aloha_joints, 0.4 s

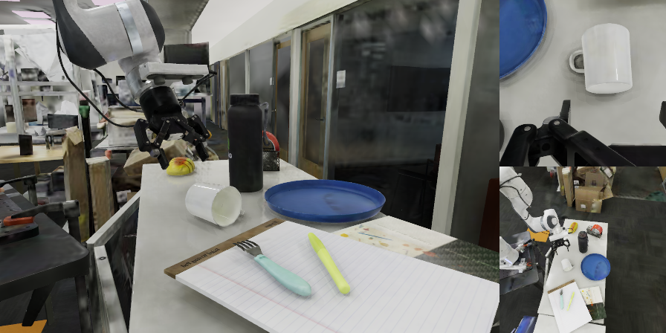R joints -6 16 2 -145 -73 139 -29, 413 -133 95, 1 -63 -77, -100 1 -2, 88. Camera 34 -698 238, 68 70 -22, 72 -70 0
[-0.110, 0.286, 0.043, -2.529, -1.265, 2.430, -0.502, 1.00]

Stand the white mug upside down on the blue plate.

[-0.106, 0.305, 0.024, -2.520, -1.314, 2.396, -0.497, 1.00]
